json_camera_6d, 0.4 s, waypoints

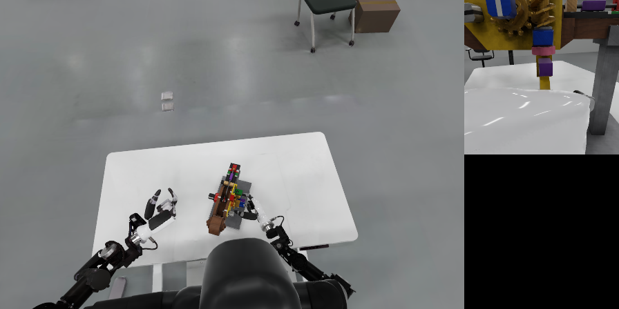R 26 214 1152, -97 -21 13, 25 -84 49, 71, tips -63 118 188, -70 202 194, -55 135 143, -77 133 138, -98 136 136. L -226 120 875, 0 -100 -9, 89 -4 46, 24, tips 25 135 191, 30 178 202, 30 137 150, 52 135 148, 72 138 148. Camera 1229, -2 -50 -87
{"right": {"position": [0.026, 0.214, 1.152], "rotation": [-0.004, -0.502, -0.865, 0.246, -0.839, 0.485], "gripper": 0.071, "thumb": [-0.063, 0.118, 0.188], "index": [-0.070, 0.202, 0.194], "middle": [-0.055, 0.135, 0.143], "ring": [-0.077, 0.133, 0.138], "little": [-0.098, 0.136, 0.136]}, "left": {"position": [-0.226, 0.120, 0.875], "rotation": [0.461, 0.082, -0.883, 0.887, -0.043, 0.459], "gripper": 0.024, "thumb": [0.025, 0.135, 0.191], "index": [0.030, 0.178, 0.202], "middle": [0.030, 0.137, 0.150], "ring": [0.052, 0.135, 0.148], "little": [0.072, 0.138, 0.148]}}

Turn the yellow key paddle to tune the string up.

{"right": {"position": [0.037, 0.213, 1.150], "rotation": [-0.064, -0.500, -0.864, 0.102, -0.864, 0.492], "gripper": 0.015, "thumb": [-0.058, 0.132, 0.185], "index": [-0.065, 0.176, 0.195], "middle": [-0.055, 0.135, 0.143], "ring": [-0.077, 0.133, 0.138], "little": [-0.098, 0.136, 0.136]}, "left": {"position": [-0.226, 0.119, 0.875], "rotation": [0.460, 0.083, -0.884, 0.888, -0.042, 0.458], "gripper": 0.026, "thumb": [0.025, 0.136, 0.191], "index": [0.030, 0.177, 0.202], "middle": [0.030, 0.137, 0.150], "ring": [0.052, 0.135, 0.148], "little": [0.072, 0.138, 0.148]}}
